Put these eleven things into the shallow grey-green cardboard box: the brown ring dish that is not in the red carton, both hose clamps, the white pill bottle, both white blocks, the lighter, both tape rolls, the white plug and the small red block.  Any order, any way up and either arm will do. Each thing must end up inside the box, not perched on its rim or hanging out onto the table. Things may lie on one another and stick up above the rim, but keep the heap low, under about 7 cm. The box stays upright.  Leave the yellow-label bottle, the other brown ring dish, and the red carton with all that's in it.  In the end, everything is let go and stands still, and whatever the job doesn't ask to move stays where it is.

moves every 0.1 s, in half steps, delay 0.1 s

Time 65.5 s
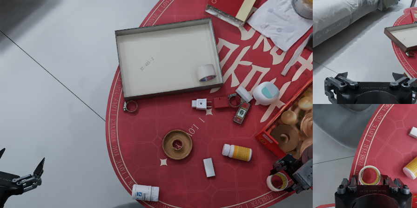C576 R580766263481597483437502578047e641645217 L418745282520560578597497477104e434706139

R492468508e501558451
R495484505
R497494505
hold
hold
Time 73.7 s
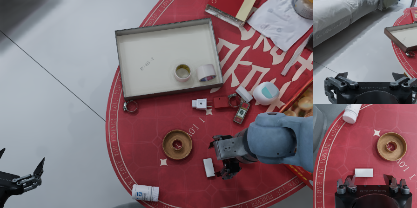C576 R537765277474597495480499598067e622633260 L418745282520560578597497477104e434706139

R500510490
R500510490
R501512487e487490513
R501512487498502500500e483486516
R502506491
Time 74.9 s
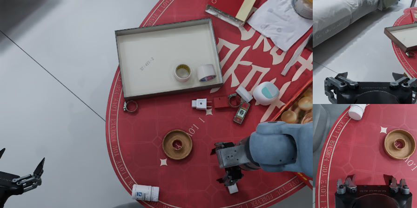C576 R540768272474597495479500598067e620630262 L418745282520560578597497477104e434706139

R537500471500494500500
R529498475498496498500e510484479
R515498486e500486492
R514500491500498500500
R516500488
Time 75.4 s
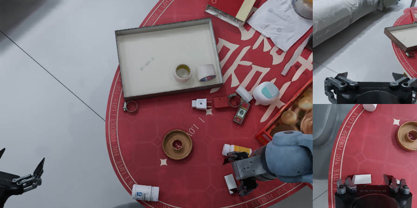C576 R547768267475597493475500597067e624627255 L418745282520560578597497477104e434706139

R517500486500498500500
R512500489
R510500492
R510500492500498500500
R510500492
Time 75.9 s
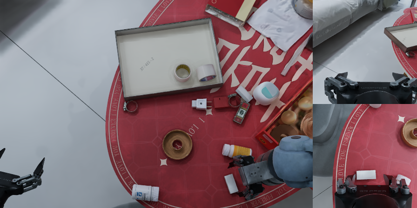C576 R551768264475597493473500596067e626626252 L418745282520560578597497477104e434706139

R508500492
R505500495
hold
hold
hold
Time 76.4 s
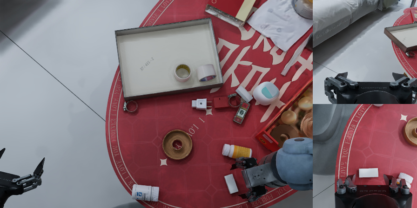C576 R552768263475597493473500596067e627626250 L418745282520560578597497477104e434706139

hold
R498512498500496500500
R495524497500492500500
R496526499
R496524501
R496518501
R498514500
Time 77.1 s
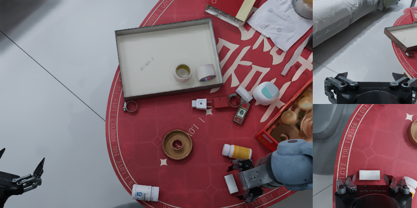C576 R551773262475597492469500595067e625629255 L418745282520560578597497477104e434706139

R500508502500500500460
R500504502500500500460
R500500502500500500460
R500500502500500500460
R500500502500500500460
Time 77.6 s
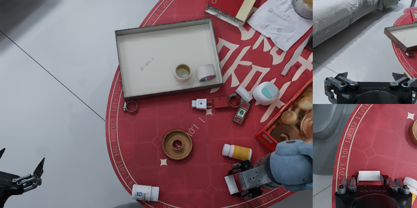C576 R551774262475597492469500595049e624630256 L418745282520560578597497477104e434706139

R500500502500500500460
R500488502
R500474502
R498458500
R498448498
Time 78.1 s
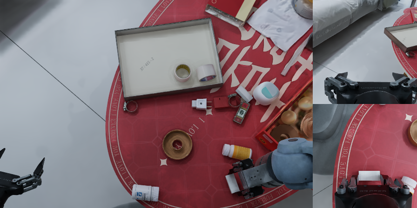C576 R551771263475597492469500595049e625628254 L418745282520560578597497477104e434706139

R498456500
R498468500e513490468
R500486498e510500481
R498496500
hold
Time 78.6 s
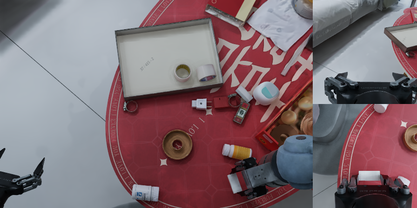C576 R551763262475596492469500595049e627623247 L418745282520560578597497477104e434706139

hold
R488486521
R477472542
R470478560
R469490562
R469498562
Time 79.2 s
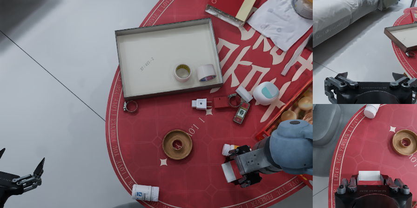C576 R545759271475596492469500595049e624622252 L418745282520560578597497477104e434706139

R467500565
R467500565
R467500565
R465502565
R465502565
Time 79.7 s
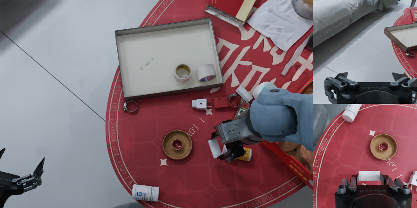C576 R537758286475596492469500595049e614622265 L418745282520560578597497477104e434706139

R467502563e470516538
R465502565e469518536
R465502565
R465500565
R465500565
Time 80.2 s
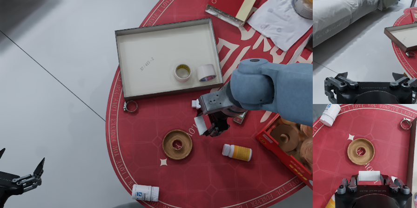C576 R528758302475597492469500595049e605625275 L418745282520560578597497477104e434706139

R465502565
R465502565
R465500565
R466500567
R466500567
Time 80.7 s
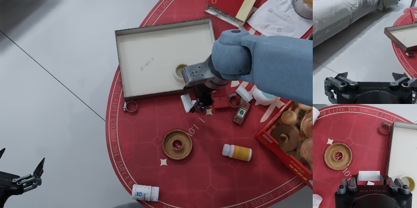C576 R519758317475597492469500595049e594627283 L418745282520560578597497477104e434706139

R465504565
R464504566
R465510565
R466514567e458542524
R473528553e466550522
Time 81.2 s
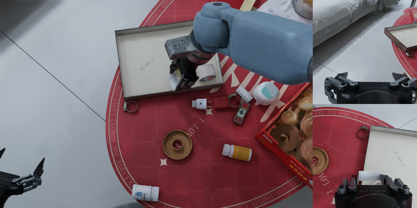C576 R510760333475597492469500595049e582633289 L418745282520560578597497477104e434706139

R480536537
R489534523
R495530513
R497528507
R498526500
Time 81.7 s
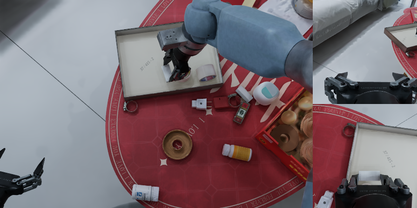C576 R506767340475596492469500595049e576642293 L418745282520560578597497477104e434706139

R500520500
R502518500e506524501
R500516500e508524500
R498514498
R500512500
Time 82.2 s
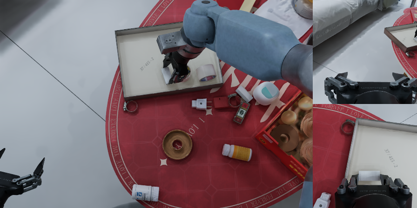C576 R506772340475597492469500595049e576646293 L418745282520560578597497477104e434706139

R500508500
R498506500500500500514
R498506500500500500510
R498506500500500500508
R498504500e506512499
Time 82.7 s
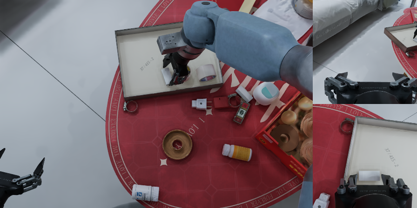C576 R506773340475597492470500595057e576648293 L418745282520560578597497477104e434706139

Re506510499
hold
hold
hold
R502474500502498498500
R504446499
